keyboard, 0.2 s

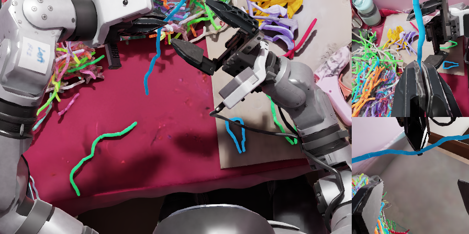R -59 692 189, -79 -45 42, 61 -66 44, 78. L -101 652 187, 71 69 16, 23 -1 -97, 3. Camera 940, -12 99 9, 99 12 0

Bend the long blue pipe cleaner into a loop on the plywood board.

L> d10 f7 s4 i1 q2 j5 x3
